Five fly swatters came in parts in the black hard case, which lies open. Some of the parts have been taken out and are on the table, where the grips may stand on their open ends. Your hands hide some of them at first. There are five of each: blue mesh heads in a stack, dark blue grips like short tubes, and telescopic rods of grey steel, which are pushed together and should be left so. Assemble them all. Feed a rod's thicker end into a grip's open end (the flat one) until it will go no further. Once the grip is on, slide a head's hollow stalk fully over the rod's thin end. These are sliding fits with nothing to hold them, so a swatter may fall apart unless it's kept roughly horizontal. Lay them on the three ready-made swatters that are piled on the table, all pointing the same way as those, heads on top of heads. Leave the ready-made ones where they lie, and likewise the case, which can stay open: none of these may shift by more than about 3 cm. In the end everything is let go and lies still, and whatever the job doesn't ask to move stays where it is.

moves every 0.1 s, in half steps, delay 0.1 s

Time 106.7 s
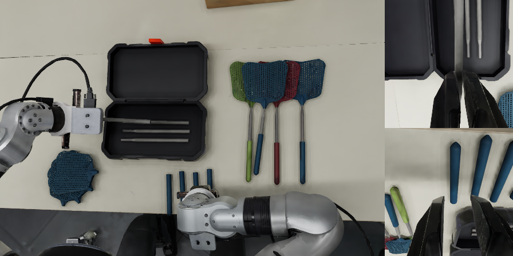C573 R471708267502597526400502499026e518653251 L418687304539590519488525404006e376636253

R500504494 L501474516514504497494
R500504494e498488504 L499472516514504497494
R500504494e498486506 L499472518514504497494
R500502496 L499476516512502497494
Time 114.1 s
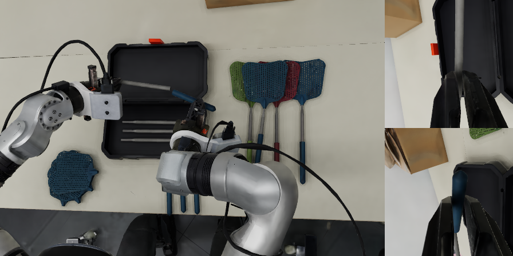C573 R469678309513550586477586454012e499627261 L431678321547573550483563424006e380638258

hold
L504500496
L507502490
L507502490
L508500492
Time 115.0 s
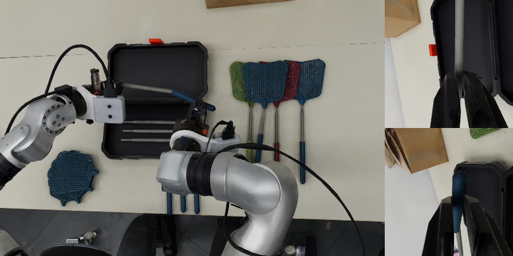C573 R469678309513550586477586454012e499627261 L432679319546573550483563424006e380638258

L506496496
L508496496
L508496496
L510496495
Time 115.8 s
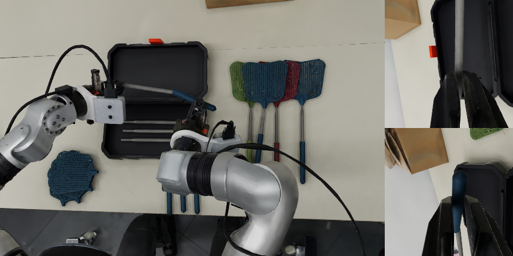C573 R470678309513550586477586454012e500627261 L433679319547573550482563425007e380639258

L523498513500526498494
L523498511500526498494
R496500498 L522496507500522498494
R496500498 L522498505500522498494
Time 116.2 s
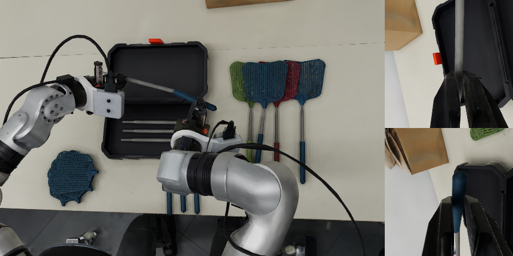C573 R470678309514550586477586454012e500627261 L434679322552573544473563427007e383640260

L524496505500522498494
L524498503500520498494
L520496499500514498494
L518498493498510498494
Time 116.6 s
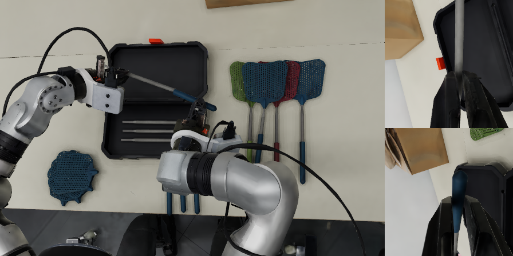C573 R470678309514550586477586454012e500627261 L435679325555573540468563430007e385642262

L518498491498508498494
L518496491498508498494
L518496491500508496494
L518496491500506496494
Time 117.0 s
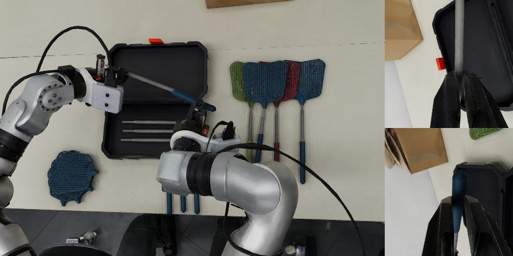C573 R470678309513550586477586454012e499627261 L435679325555573539467563430007e386642263

L518496491500506496494
L518496491500506498494
L516498493500506498494
L514496493500506498494
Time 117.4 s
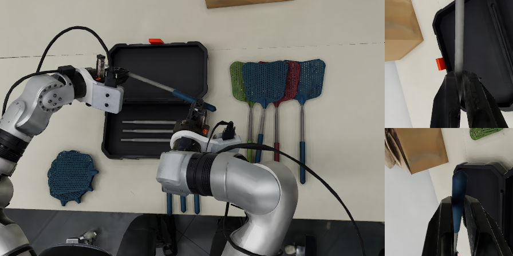C573 R470678309514550586477586454012e499627261 L435679325556573539467563430007e386642263

L514496493
L512496493
L512496493
L514496493
L512496495
L512496495
L512496493
L512496493
L512496493
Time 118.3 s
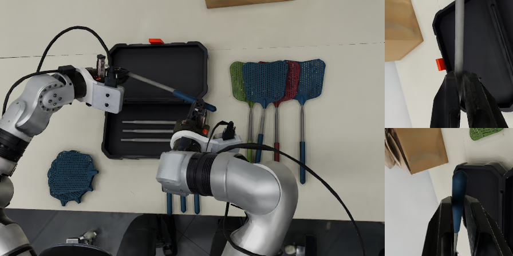C573 R470678309514550586477586454012e499627261 L435679325556573539467563430007e386642263

L500496500
L488496507
L480496507500498498494
L474498503500488498494
L470496492498474500494
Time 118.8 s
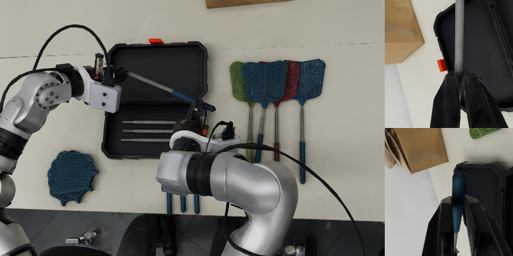C573 R469678309513550586477586454012e499627261 L434678325558572538466564431007e386642263

L467496488498464502494
R510504499 L460500492498462504494
R510504499 L462502496500466504494
R510504499 L464500500500470504494
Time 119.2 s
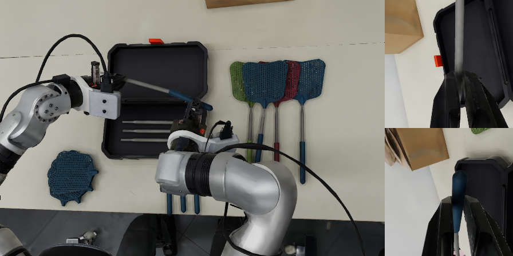C573 R468677309511549586476586454012e499627261 L433677321554572544475563427007e381640259

R508504500 L464498502500472504494
R506504500 L472502505502478504493
R506504500 L478504507502484504493
R502502500 L482506507502488504493
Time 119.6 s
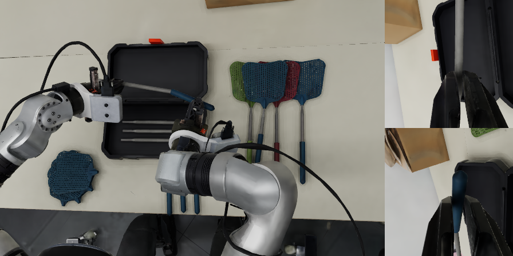C573 R469678309513549586477586454012e499627261 L433677319550572548482563424007e380638258

L482506509502490506493
L479504511502490506493
L475502513502490506493
L475502511502490504493
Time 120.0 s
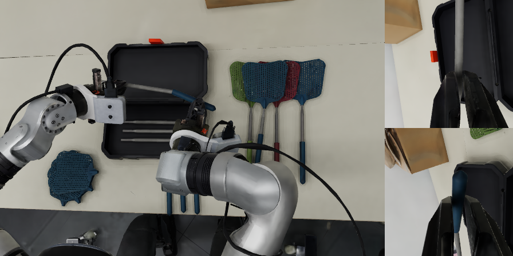C573 R469678309513550586477586454012e499627261 L434678319550572548483563424007e380638258

L475502511502490504493
L473502513502490504493
L477502511502492504494
L482502509500494504494
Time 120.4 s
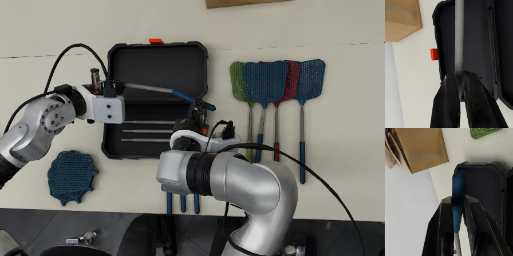C573 R469678309513550586477586454012e499627261 L433678319549572549483563424007e380638258

L486502507500494502494
L492502502
hold
hold
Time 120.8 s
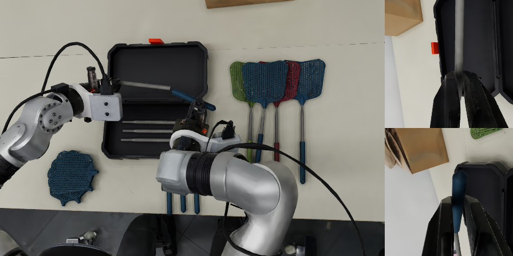C573 R469678309513550586477586454012e499627261 L431678320547572551485563424007e380638257

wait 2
L504498496
L506496492
L506496492
L506494494
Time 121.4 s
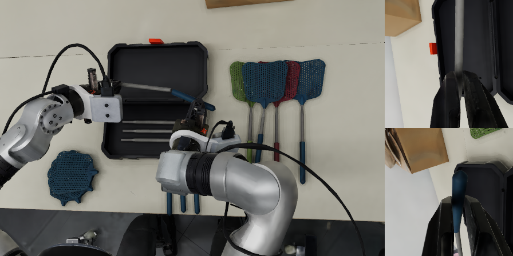C573 R469678309513550586477586454012e499627261 L431678319546573550484563424007e379638257

L508492498
L506492498
L504492500
L506492500
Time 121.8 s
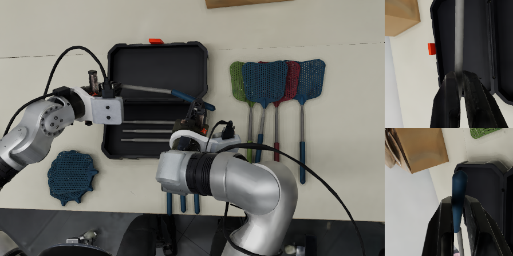C573 R469678309513550586477586454012e499627261 L431679318546573550484562423007e379638257

L504492502
L504492502
L504494502
L502496502
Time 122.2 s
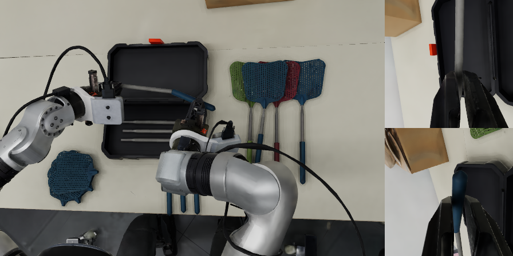C573 R469678309513550586477586454012e499627261 L432678318546573551485563424007e379638257

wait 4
L502500498
L504500496
L504500494
L504500494
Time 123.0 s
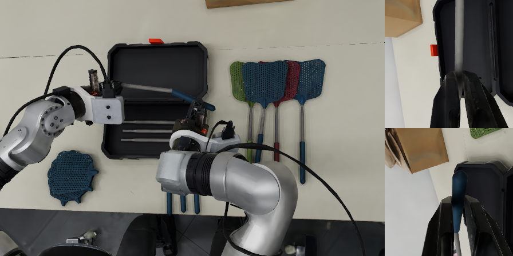C573 R469678309513550586477586454012e499627261 L432677318547572551485563424007e379638257

L504500496
L502500496
L502500496
L504500494
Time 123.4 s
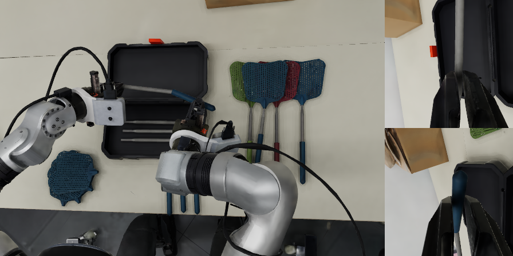C573 R469678309513550586477586454012e499627261 L433677318546572551485563424007e379638257

L504500494
L504500496
L506500502500508500494
L508500506500514500493
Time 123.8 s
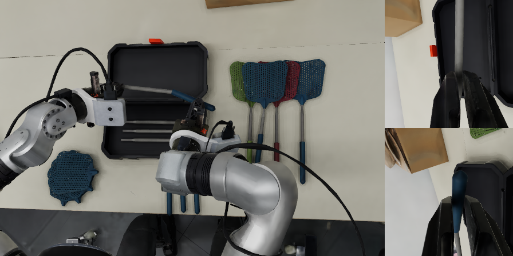C573 R469678309513550586477586454012e499627261 L433677317546572551485563424007e379638257

L513502511500522500493
L515504513500526500493
L515504515500526500493
L513504513500524500494
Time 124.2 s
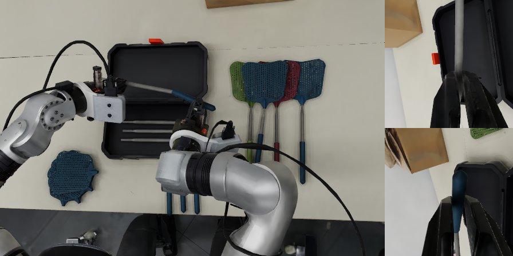C573 R469678309513550586477586454012e499627261 L435677319552572546477563426007e381639259

L511502511500520498494
L506502508500512500494
L504504508498512500494
L505504510498512500494
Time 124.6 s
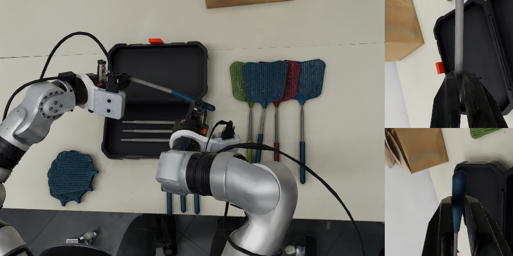C573 R469678309513550586477586454012e499627261 L437677321557572540470563429006e384641261

L507504512500514498494
L500504508500508500494
L496504504
L494504500
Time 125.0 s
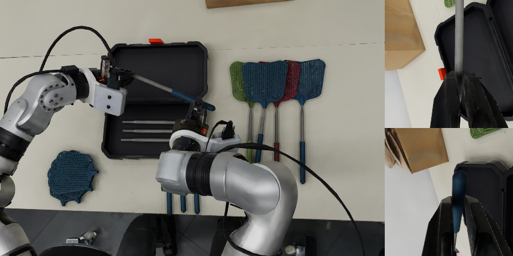C573 R469678309513550586477586454012e499627261 L438677323560572536465563431007e386642263

L496504500
L496504500
L496504500
L496504500
L498504500
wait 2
L516502491
L531502482
L549502475
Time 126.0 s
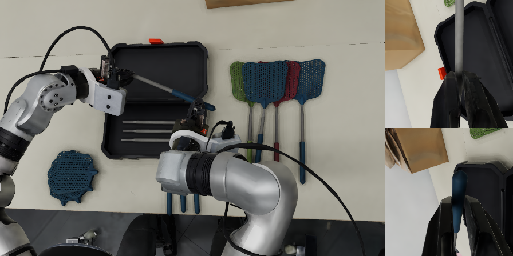C573 R469678309513550586477586454012e499627261 L439678322559572536465563431007e387642263

L559500471
L563498471
L564498469
L553498473
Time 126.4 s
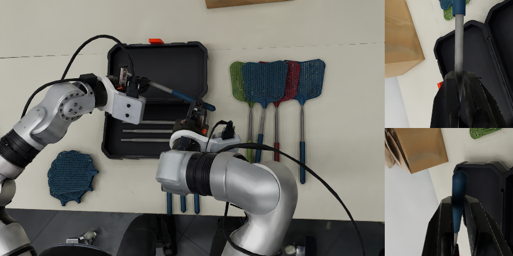C573 R469678309513550586477586454012e499627261 L448678318559572536465563431006e388641264

L541498478
L531498484
L527498485
L518498491
